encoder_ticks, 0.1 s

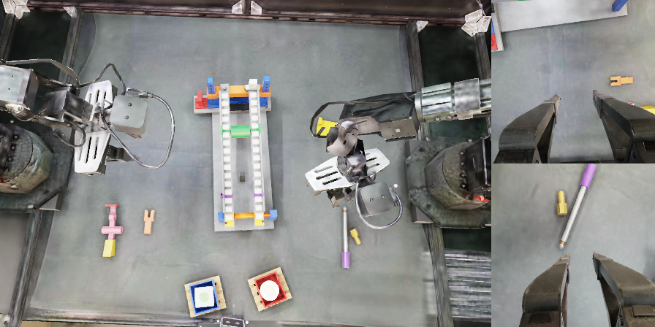R joints -5 -1 39 27 67 -133, -63 -208 75, -43 -15 -89, -39 92 3, 23. L joints 0 -29 44 2 52 -3, 2 188 173, 0 -40 -91, -100 -1 1, 35. Camera -209 -11 784, 29 0 -96, 3 -100 1
1987,2034,2489,2355,2813,532,23,2044,1721,2551,2071,2636,2014,35

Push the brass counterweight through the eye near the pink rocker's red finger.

1978,2061,2522,2398,2816,498,21,2044,1721,2551,2071,2636,2014,35
